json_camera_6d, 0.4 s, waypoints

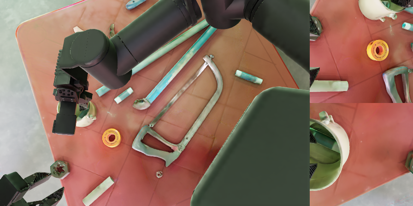R -248 8 764, -23 31 92, -97 -13 -20, 29. L -265 213 656, 35 -11 93, 73 66 -19, 46. Camera 836, 0 -28 -96
{"right": {"position": [-0.248, 0.008, 0.764], "rotation": [-0.053, 0.943, -0.328, -0.971, -0.125, -0.204], "gripper": 0.029}, "left": {"position": [-0.265, 0.213, 0.656], "rotation": [0.591, -0.745, -0.309, 0.729, 0.657, -0.192], "gripper": 0.046}}

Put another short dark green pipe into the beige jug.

{"right": {"position": [-0.221, -0.016, 0.731], "rotation": [-0.164, 0.892, -0.421, -0.951, -0.256, -0.172], "gripper": 0.029}, "left": {"position": [-0.265, 0.213, 0.656], "rotation": [0.591, -0.746, -0.308, 0.729, 0.657, -0.191], "gripper": 0.046}}
